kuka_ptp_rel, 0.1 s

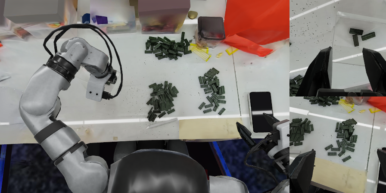R joints 21 -38 -69 -49 27 74 72, 168 -273 200, 73 34 -59, 40 -92 -3, 80. L joints -101 63 -96 21 30 -74 -45, 276 181 112, -1 2 -100, 20 98 2, 39. Camera 126 36 711, 17 2 -99, 9 -100 0

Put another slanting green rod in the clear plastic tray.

L: PTP_REL {A1 -1.01, A2 -0.63, A3 -1.91, A4 -5.18, A5 -6.14, A6 7.65, A7 -4.58}
L: GRIP(38.9)
